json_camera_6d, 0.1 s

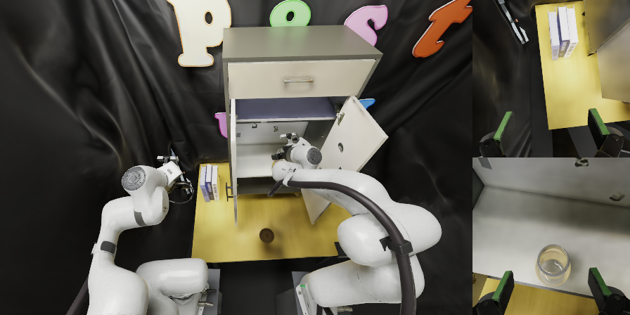R 260 -17 1084, -16 -4 99, 97 -21 15, 91. L -272 131 854, 3 21 98, 100 0 -4, 91. Camera 1339, -1 -64 -77
{"right": {"position": [0.260, -0.017, 1.084], "rotation": [-0.200, -0.977, -0.067, 0.967, -0.208, 0.146], "gripper": 0.091}, "left": {"position": [-0.272, 0.131, 0.854], "rotation": [0.008, -0.977, 0.212, 0.999, 0.000, -0.035], "gripper": 0.091}}

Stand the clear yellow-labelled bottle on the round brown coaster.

{"right": {"position": [0.257, -0.022, 1.113], "rotation": [-0.193, -0.979, -0.067, 0.969, -0.201, 0.146], "gripper": 0.091}, "left": {"position": [-0.272, 0.131, 0.854], "rotation": [0.008, -0.977, 0.212, 0.999, 0.000, -0.035], "gripper": 0.091}}
